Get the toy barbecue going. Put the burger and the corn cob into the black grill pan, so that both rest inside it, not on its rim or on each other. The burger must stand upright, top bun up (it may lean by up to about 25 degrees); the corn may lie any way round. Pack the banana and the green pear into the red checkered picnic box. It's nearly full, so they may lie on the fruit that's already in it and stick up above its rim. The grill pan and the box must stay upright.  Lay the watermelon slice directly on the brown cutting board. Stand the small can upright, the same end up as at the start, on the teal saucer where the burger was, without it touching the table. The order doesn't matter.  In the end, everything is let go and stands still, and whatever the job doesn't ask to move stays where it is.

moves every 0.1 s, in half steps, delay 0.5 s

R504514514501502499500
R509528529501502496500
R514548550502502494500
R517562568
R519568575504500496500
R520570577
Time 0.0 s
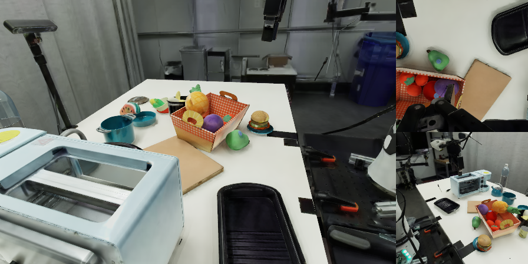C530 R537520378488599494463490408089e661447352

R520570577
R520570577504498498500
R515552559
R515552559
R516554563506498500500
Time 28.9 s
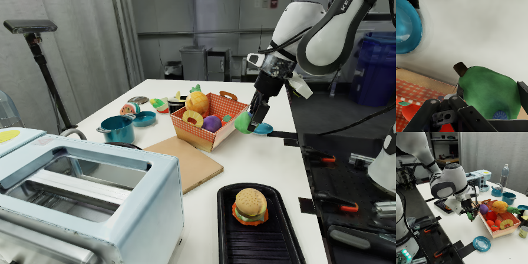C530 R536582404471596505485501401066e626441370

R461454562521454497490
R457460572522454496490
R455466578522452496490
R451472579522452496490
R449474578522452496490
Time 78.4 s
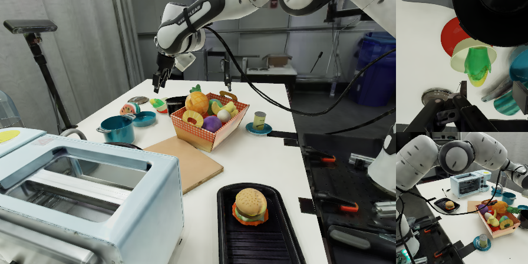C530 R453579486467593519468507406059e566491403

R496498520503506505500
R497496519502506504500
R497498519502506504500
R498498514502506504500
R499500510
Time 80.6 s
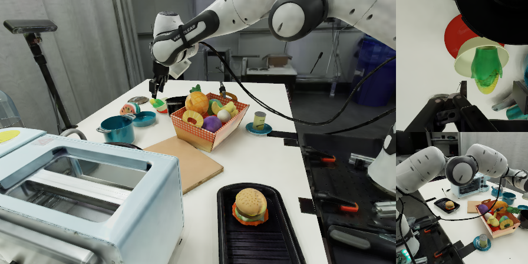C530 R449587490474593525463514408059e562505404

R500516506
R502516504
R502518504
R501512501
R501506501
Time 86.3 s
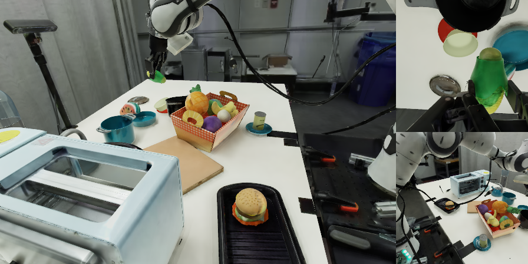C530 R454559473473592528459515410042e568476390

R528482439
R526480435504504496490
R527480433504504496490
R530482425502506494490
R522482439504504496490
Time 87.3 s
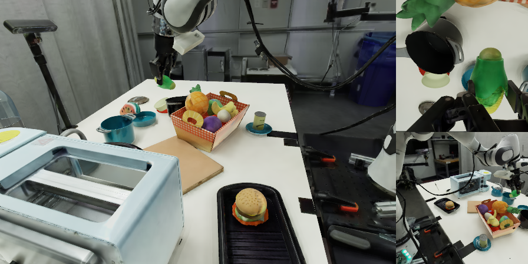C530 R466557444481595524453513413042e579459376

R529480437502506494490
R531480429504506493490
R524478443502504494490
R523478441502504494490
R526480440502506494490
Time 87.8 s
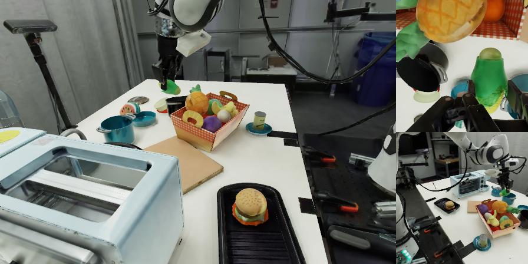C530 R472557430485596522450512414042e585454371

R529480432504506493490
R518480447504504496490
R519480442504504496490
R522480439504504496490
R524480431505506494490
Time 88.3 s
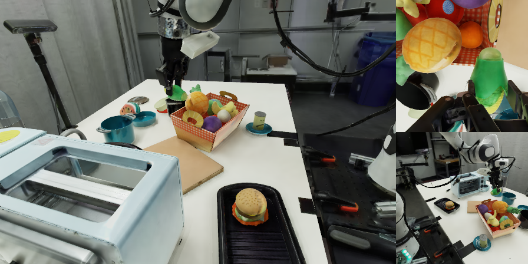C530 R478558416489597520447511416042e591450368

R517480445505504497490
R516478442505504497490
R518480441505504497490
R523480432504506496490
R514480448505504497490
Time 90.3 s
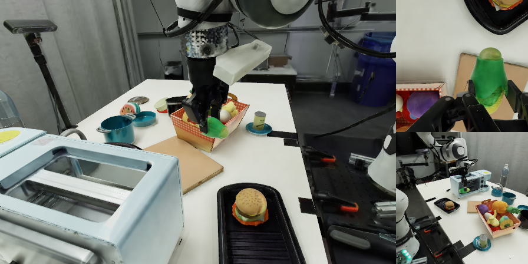C530 R504562363506599515435515425042e608443361

R507482434501506499490
R510484431500506497490
R511488427500508497490
R514492418500508497490
R506490433500506497490
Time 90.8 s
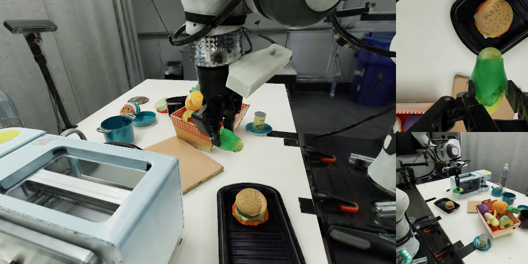C530 R510563350510599513433516428042e609443359

R506498430500506497490
R504508429500508494490
R507518420500510494490
R499516435500508494490
R491534441500506497490
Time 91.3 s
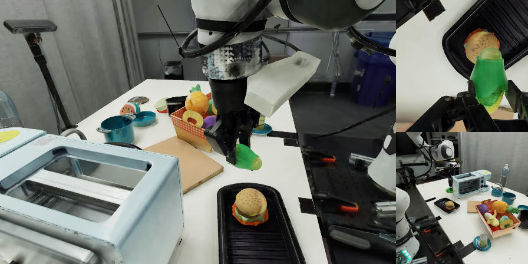C530 R517564336513598512431518430042e610443357

R486550447
R481566443
R479554452
R475562456
R471568461
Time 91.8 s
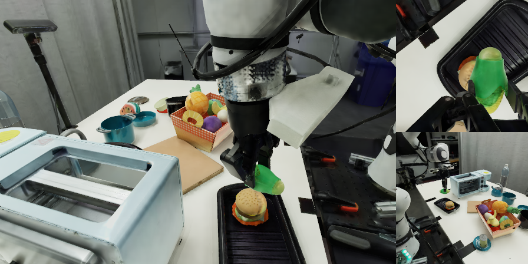C530 R523568324517598510428520433042e609443355

R468570464
R468572466
R467570468
R466548472
R464542474
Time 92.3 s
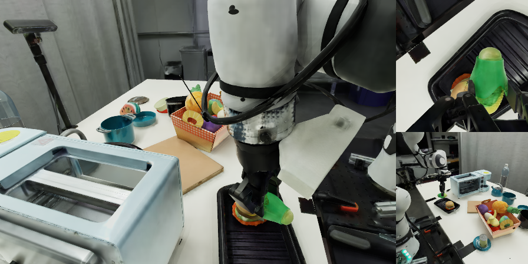C530 R526579318519598510428521434042e603445351

R465534477
R463532478
R463524478
R463522478
R463520478
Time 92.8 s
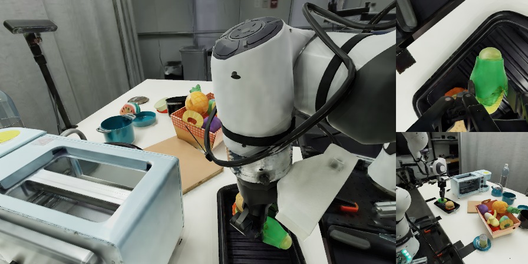C530 R527592316519598510428521434042e596449347

R463518478
R463520478
R463520478
R462520480
R462514480
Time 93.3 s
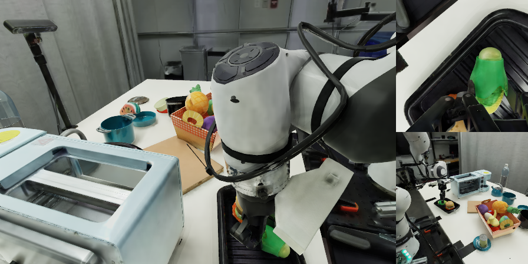C530 R527598316519598510427521434042e592451346

R462508480
R462504480
R462502480
R463500481
R471500485
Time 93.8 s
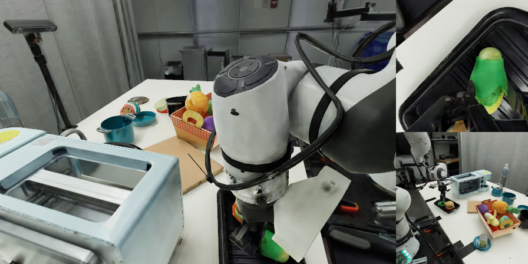C530 R527601316519598510427521435042e590452345

R480500493
R490500499
R499500504
R503500505
R505500507
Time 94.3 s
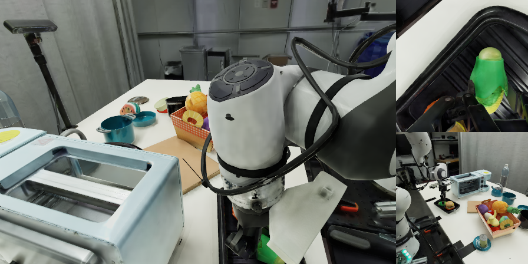C530 R524602314518598509427519434042e588454344

R505500507
R505500507
R505500507
R503500505
R504500504
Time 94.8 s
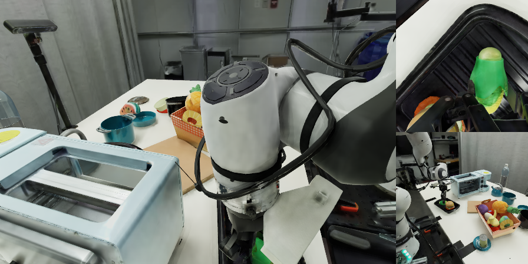C530 R522602313517598509427519434042e587454343

R503500503
hold
hold
hold
hold
R503500500500500500520
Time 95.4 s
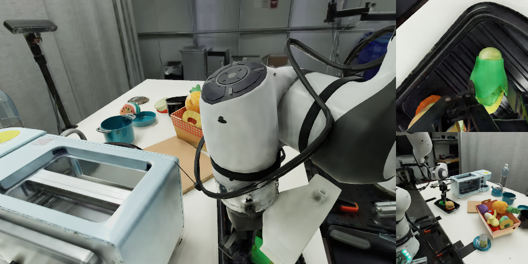C530 R522602313517598510427519434042e587454344

R501500499500500500520
R501500499500500500520
R501498499500500500513
R500496497
R500496497
R500496497
R499496499
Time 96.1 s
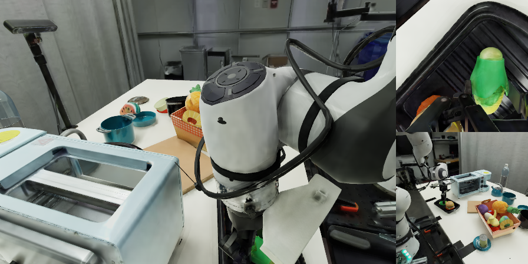C530 R522602314518598510427520434054e587454344

R499496499
R499496499
R499496499
R499496499
R499496499
R499496499
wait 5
R499478499503498503500
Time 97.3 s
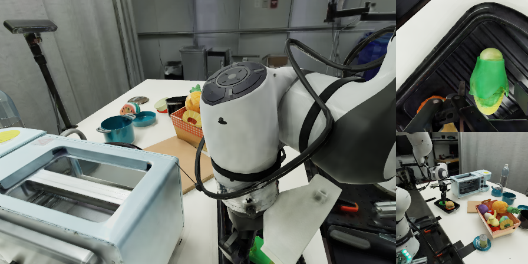C530 R522602314518598510427520434062e587454344

R496454499503498505500
R489420506505496510500
R485394516506494514500
R478374540507494517500
R475366558508492518500
R473364572510492519500
R472366580508492521500
R470374585508490521500
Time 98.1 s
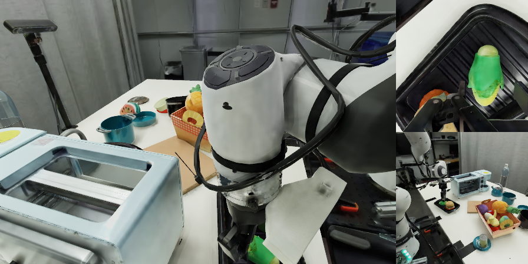C530 R520596313515598512428519434062e591452345

R467382594508490521500
R459400606511488521505
R453414616511486521505
R454440609509486516505
R456460600508486512500
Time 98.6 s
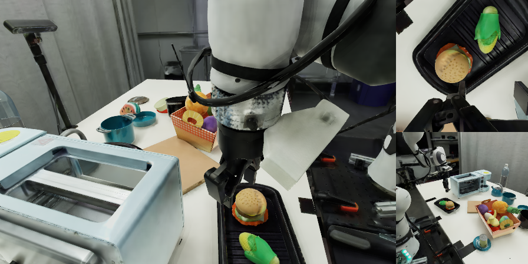C530 R513570323501598518428513432062e606445352

R456474589506486511500
R465488560503488508500
R464494559503488508500
R457496563505488510500
R451494577505486512500
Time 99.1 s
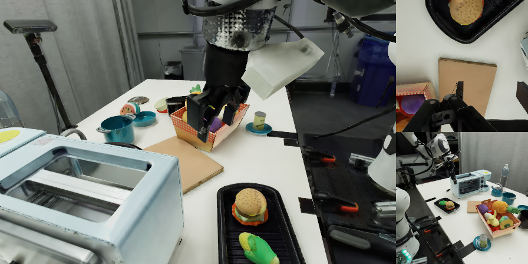C530 R504551342487596525429509430068e617441359

R458498562503488508500
R458504565503488508500
R454508566503488508500
R446510575505488510500
R455514562505488507500
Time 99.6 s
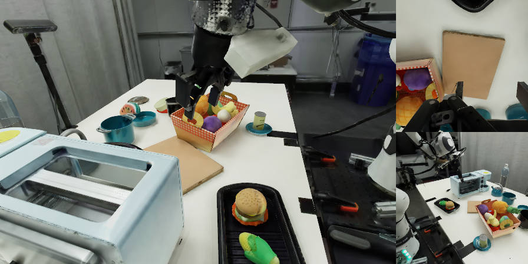C530 R497547356481594528430507429068e618441361

R451514564505488507500
R446512567506488508500
R438510579508488509500
R446510564507488507500
R442512569507488507500
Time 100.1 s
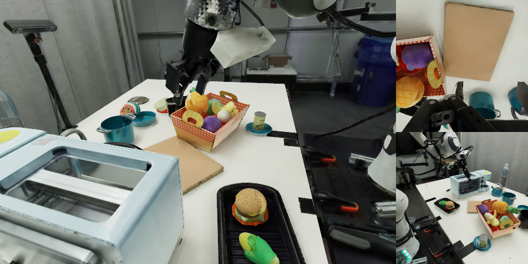C530 R491545369474592530431505427068e617441363

R439512572509488508500
R433512582509488511500
R443512567507488507500
R442514569509488508505
R438516573509488508505
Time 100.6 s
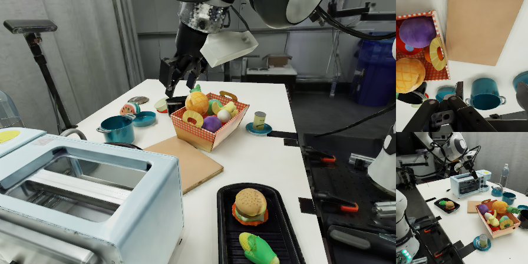C530 R485545381468589532433503426068e614442364

R433518582510488509500
R445518568509490508500
R442520571509488508500
R438522573509488508500
R434524583510488509500
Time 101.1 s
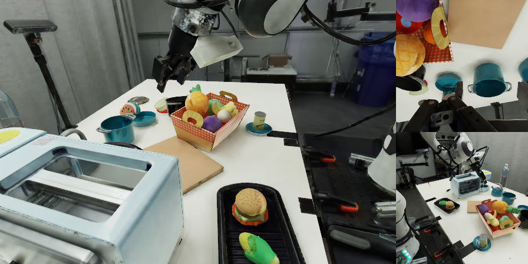C530 R477546394462586535435502424071e608443365

R443522570510490506500
R442528571509490505500
R439530572507490504500
R433532582506490502500
R443530567504492501500
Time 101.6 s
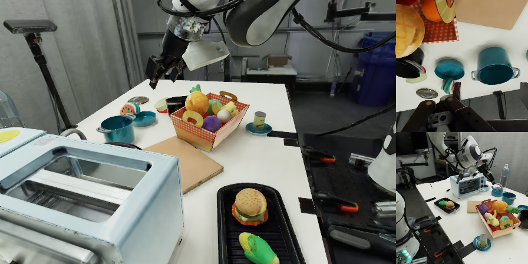C530 R470547406457582537436501423073e601446367

R440534567503492500500
R437538567501492501500
R434542575501492501500
R441538563501492501500
R440542564501494501500
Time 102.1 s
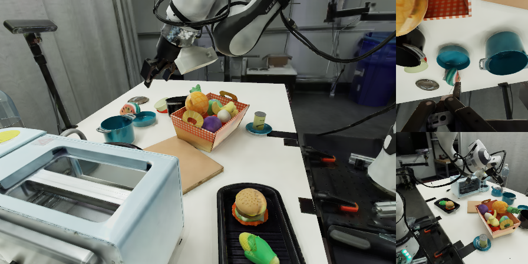C530 R463551419454580539437502422073e592450369

R437546567501494501500
R434550575501492501500
R443544561501492501500
R442548566501492501500
R439550569500494503500
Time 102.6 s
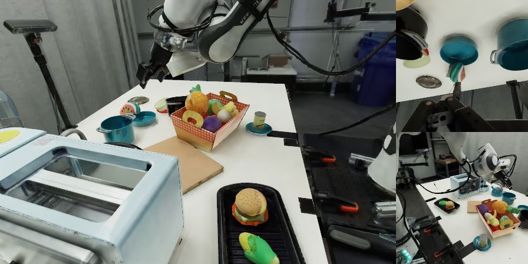C530 R456555431454579539438502422073e583456373

R435554576500494503500
R444546563500494503500
R443550567501494501500
R442552569501494501500
R437556577500494500500
